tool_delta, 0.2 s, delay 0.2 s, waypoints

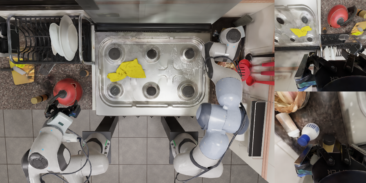R 547 1347 197, 23 97 12, -89 16 43, 61. L -340 962 -158, 0 88 47, -100 0 1, 88. Camera 1372, 0 99 -11, 100 0 0

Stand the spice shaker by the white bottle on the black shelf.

R497503503499498500501
